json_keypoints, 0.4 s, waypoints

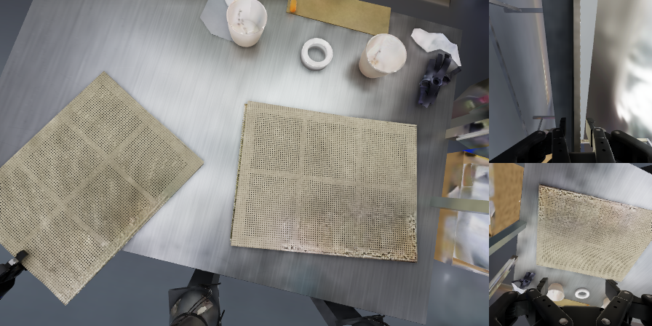R 372 -228 423, 47 13 -87, -29 96 -2, 88. L 87 844 5, 86 -52 0, -1 0 100, 33. Camera 435 231 686, 12 -2 -99, 20 -98 4
{"right": {"points": [315.5, -243.0, 527.2, 387.8, -279.3, 423.6, 356.8, -176.3, 421.7]}, "left": {"points": [-15.4, 906.2, 4.7, 87.3, 844.3, 31.8, 87.6, 844.3, -21.4]}}

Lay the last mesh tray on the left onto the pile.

{"left": {"points": [15.8, 918.9, 4.4, 118.5, 857.0, 31.8, 118.8, 857.0, -21.9]}}
